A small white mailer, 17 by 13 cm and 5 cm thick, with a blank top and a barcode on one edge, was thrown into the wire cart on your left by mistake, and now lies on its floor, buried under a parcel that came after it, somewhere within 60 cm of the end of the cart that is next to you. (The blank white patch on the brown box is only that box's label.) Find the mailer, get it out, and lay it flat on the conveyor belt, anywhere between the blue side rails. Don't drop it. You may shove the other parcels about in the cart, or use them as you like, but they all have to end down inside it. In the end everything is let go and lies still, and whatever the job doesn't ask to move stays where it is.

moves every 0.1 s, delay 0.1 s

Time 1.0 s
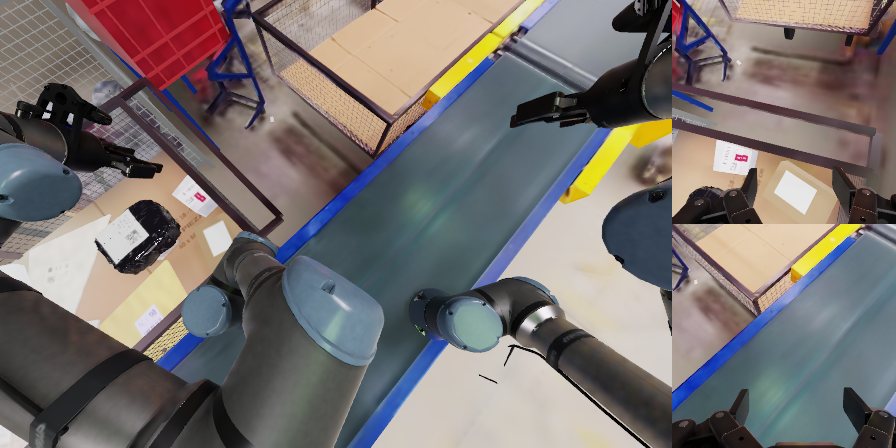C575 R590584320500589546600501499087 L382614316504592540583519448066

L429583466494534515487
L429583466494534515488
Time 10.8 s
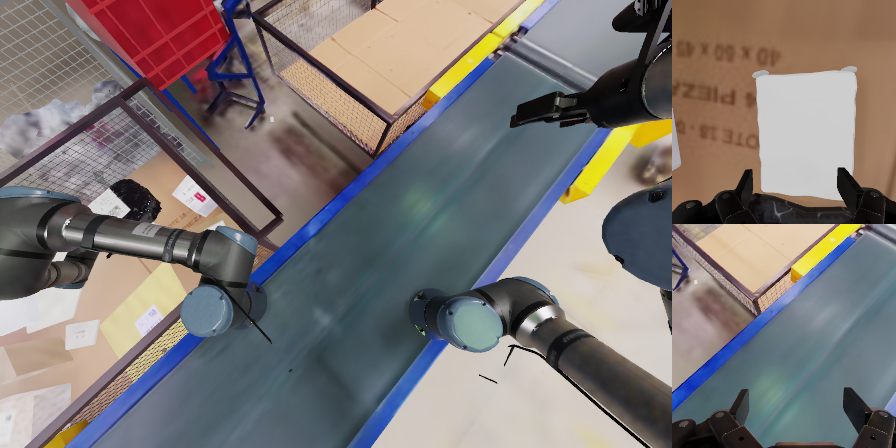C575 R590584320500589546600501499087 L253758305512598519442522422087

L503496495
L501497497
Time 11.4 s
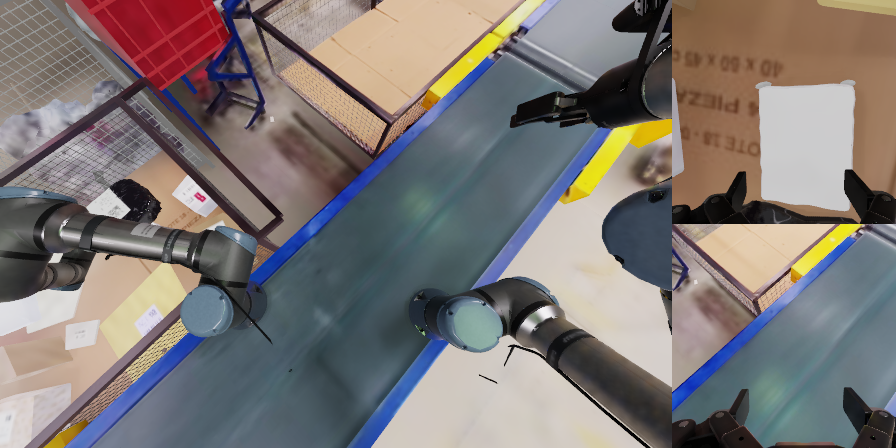C575 R590584320500589546600501499087 L254757304514597519443523421088

hold
hold
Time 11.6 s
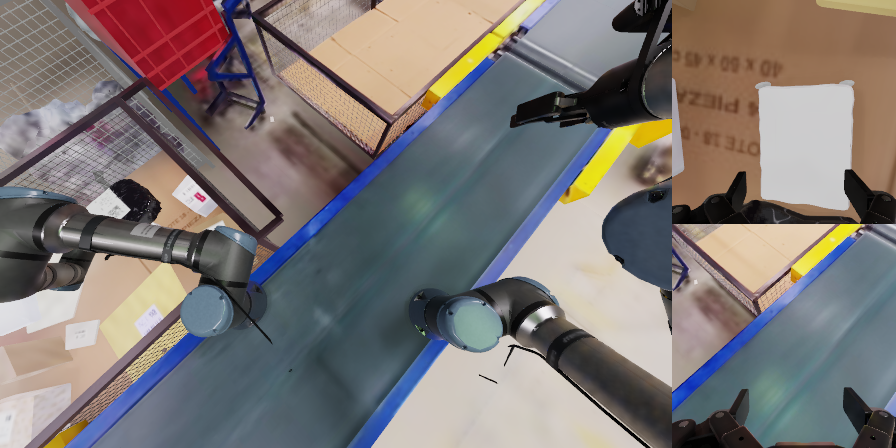C575 R590584320500589546600501499087 L254757304514597519443523421088

hold
L498506498
L496512496501500500500
L493522491502500499500
L490532487503499498500
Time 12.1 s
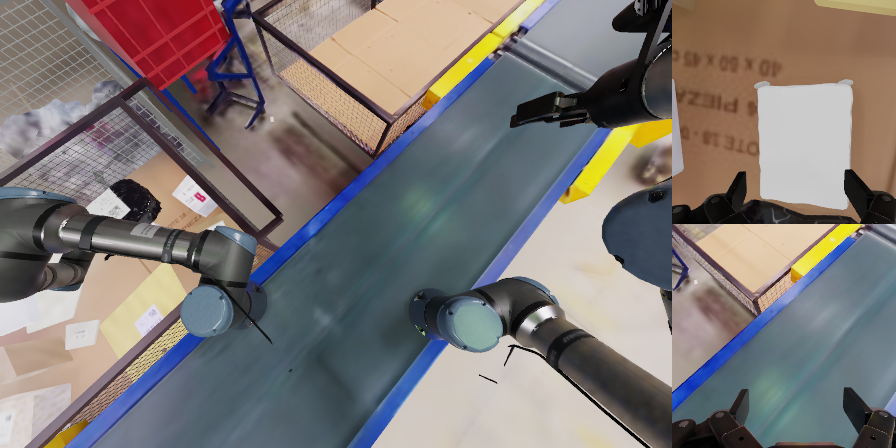C575 R590584320500589546600501499087 L253758303514597519443523421088

L491535487504499497500
L492535488504499497500
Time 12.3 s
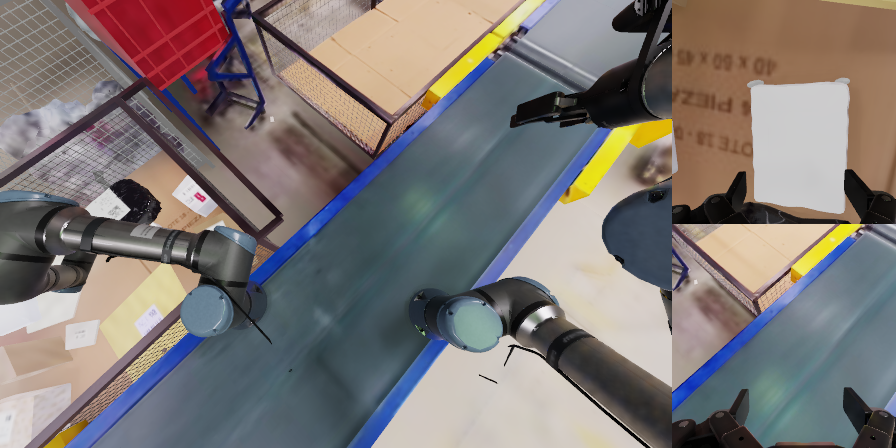C575 R590584320500589546600501499087 L252762302514597520443525421088

L494530491503499497500
L496526494503500498500
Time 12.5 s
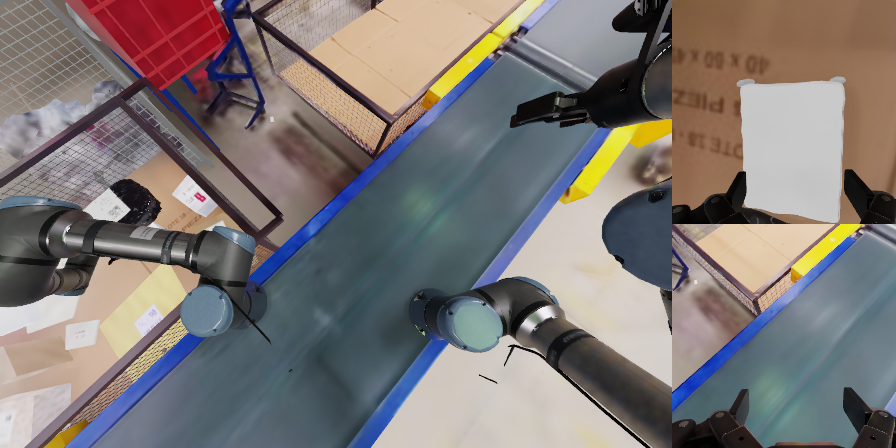C575 R590584320500589546600501499087 L251766300515596522444527422088

L498522496
L499520498
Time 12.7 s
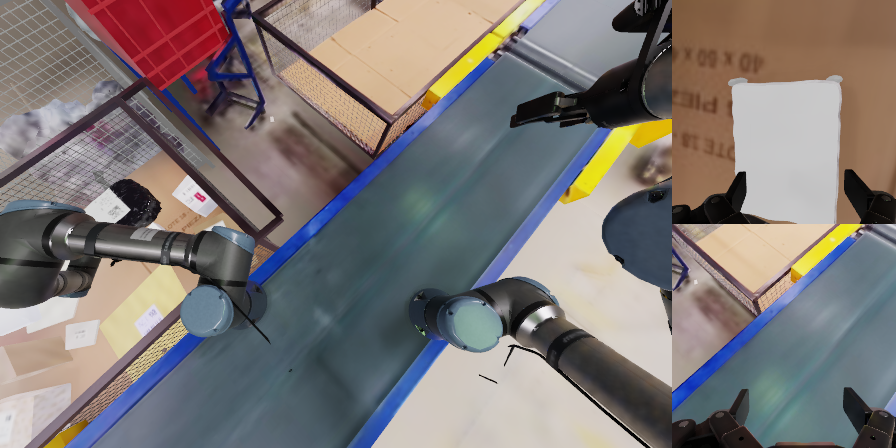C575 R590584320500589546600501499087 L250768299516596523444528422088

L500518499501500498500
L501518500
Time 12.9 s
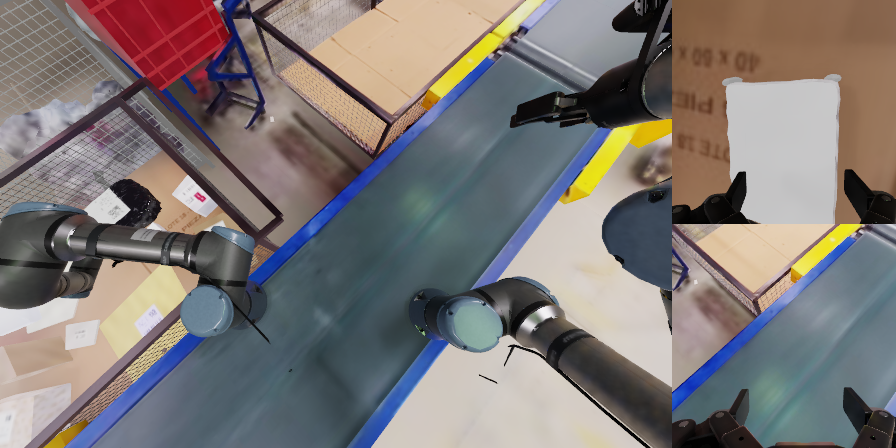C575 R590584320500589546600501499087 L250770299516596524444529422088

L501517500501500498500
L502517500
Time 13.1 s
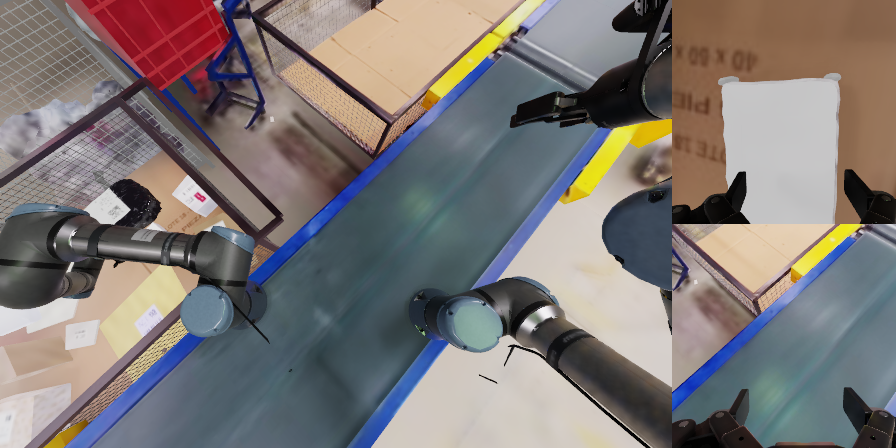C575 R590584320500589546600501499087 L250772299517596524444529422088

L503515502503500497500
L504513504504500497500
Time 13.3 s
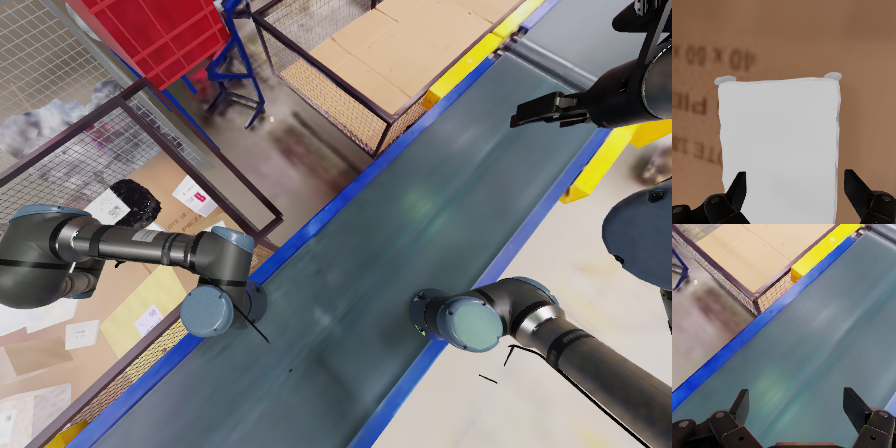C575 R590584320500589546600501499087 L250774299517595524444530422088

L508510510508500494500
L512508515512500492500
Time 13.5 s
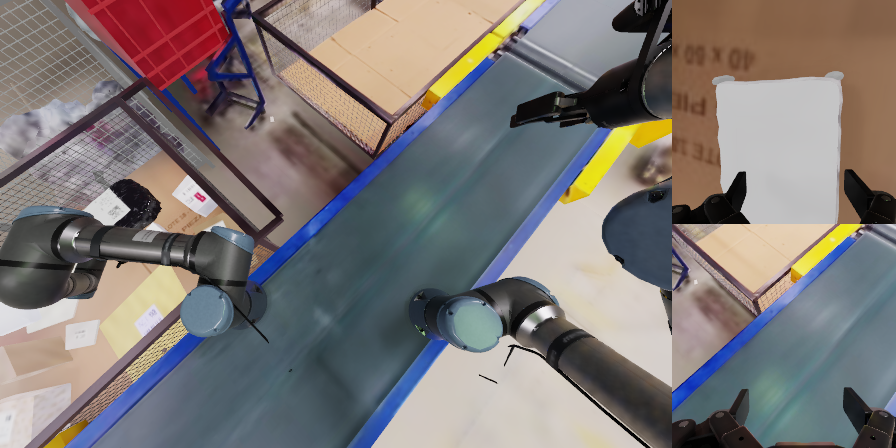C575 R590584320500589546600501499087 L251775300519595526445532423088

L520505525513499490500
L526503534514499490500
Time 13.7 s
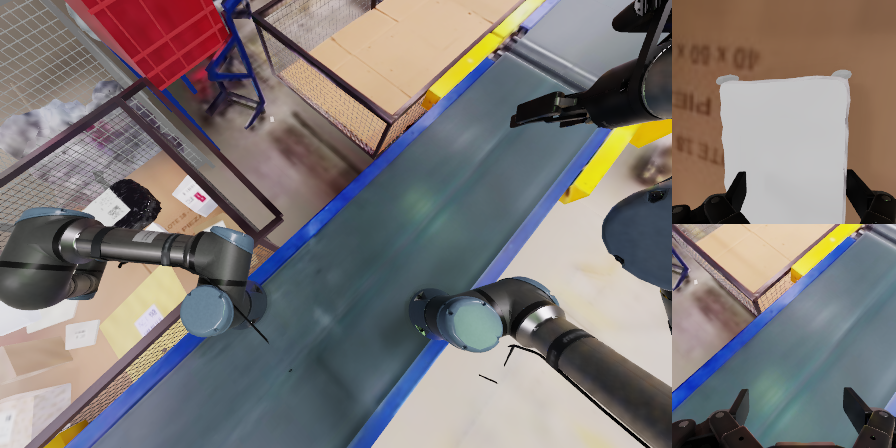C575 R590584320500589546600501499087 L252775302522593531446538425088

L533501542513498490500
L536500547513498490500
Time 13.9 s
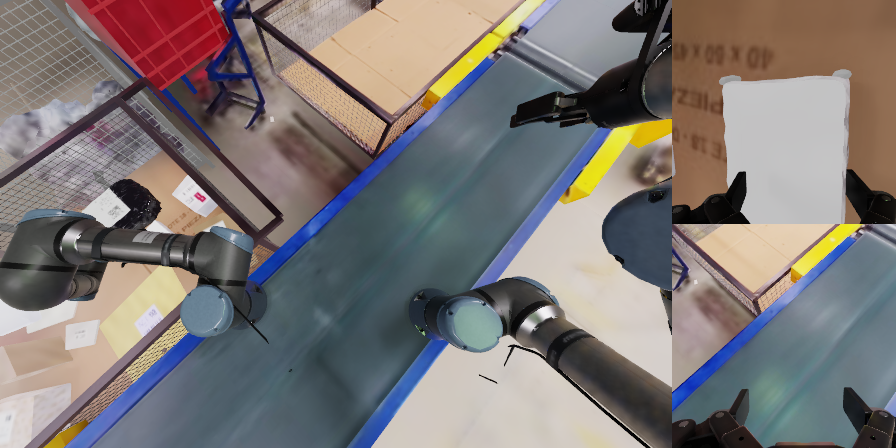C575 R590584320500589546600501499087 L255775306525590536448544427088

L539500551512498491500
L540501551511497491500
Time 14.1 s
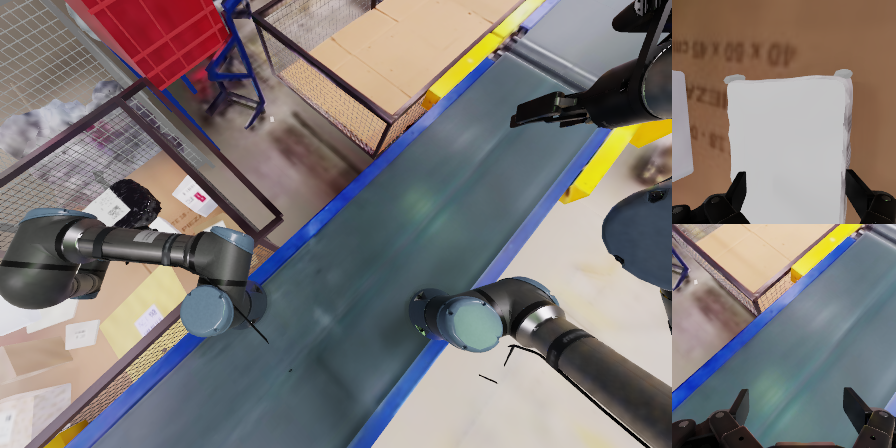C575 R590584320500589546600501499087 L259775312528587541450550429088

L541502552508498493500
L541502551506498495500
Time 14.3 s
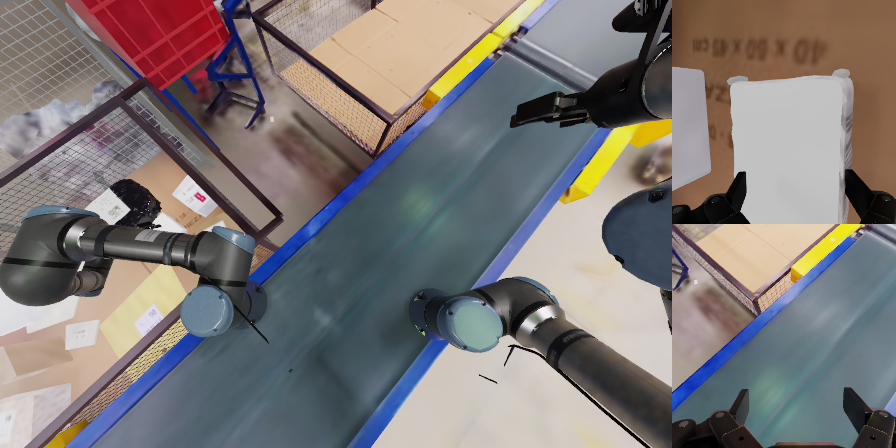C575 R590584320500589546600501499087 L263775318530584546453555431088

L541503551504498497500
L540503551503498498500
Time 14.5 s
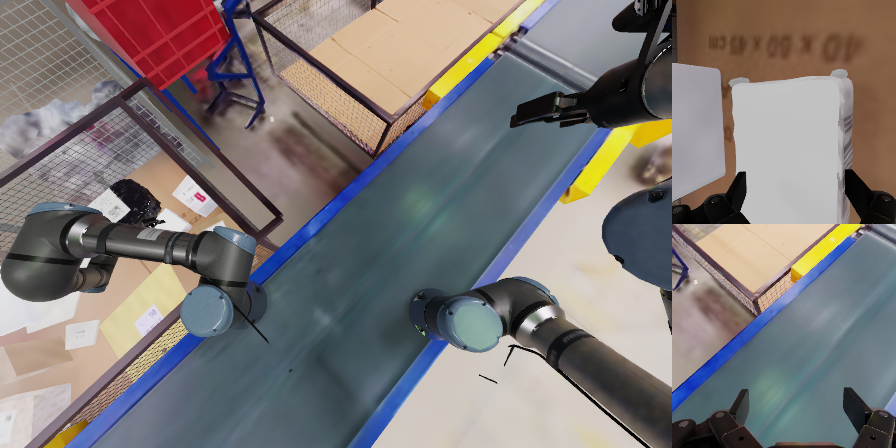C575 R590584320500589546600501499087 L268775324532582548454557432088

L538502551502498499500
L537501550
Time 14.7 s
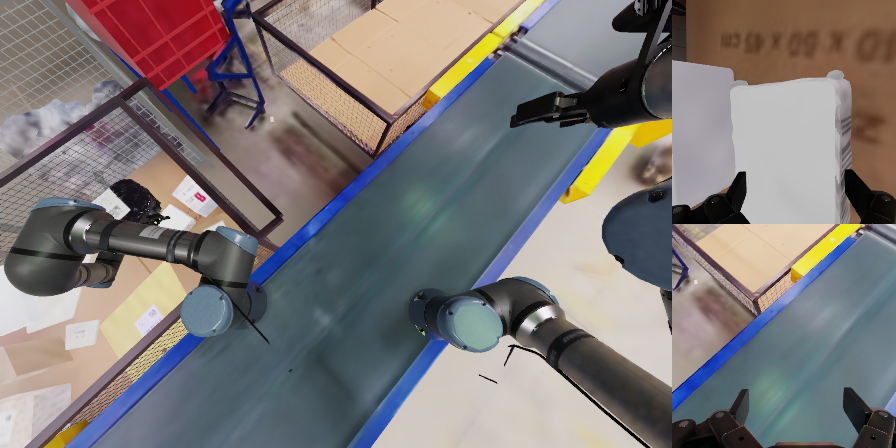C575 R590584320500589546600501499087 L273776330532581549455558432088

L531501543
L526500536501499499500
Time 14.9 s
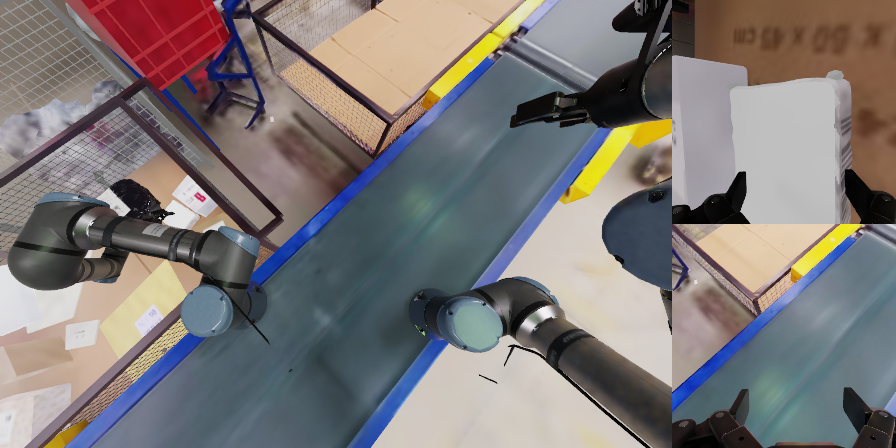C575 R590584320500589546600501499087 L277776336531581549456558432088

L520500528
L516500523
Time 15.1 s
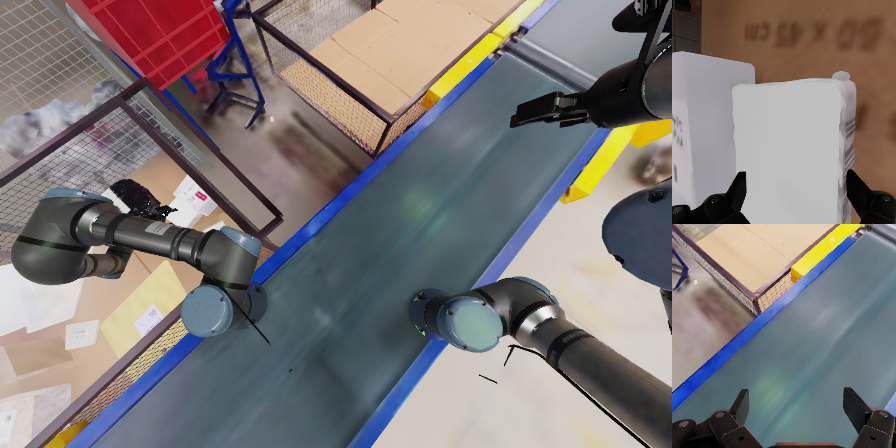C575 R590584320500589546600501499087 L280776339531581550456559432088

L513500519
L511500516
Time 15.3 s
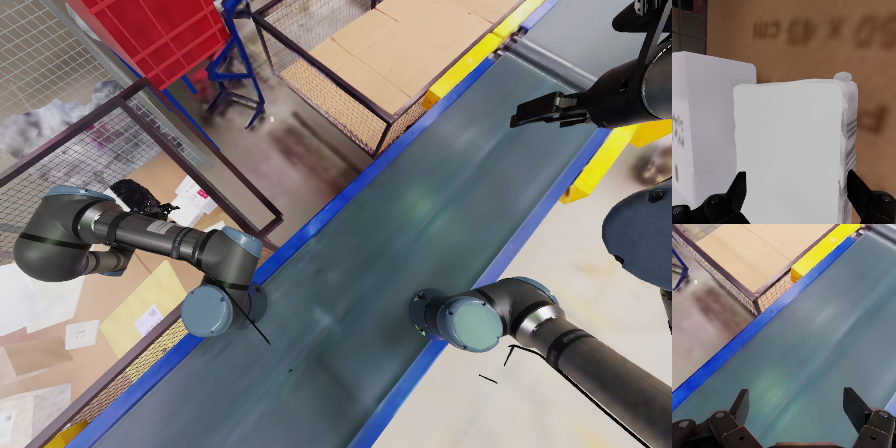C575 R590584320500589546600501499087 L281776342532581550457559432088

L508500512
L506500508
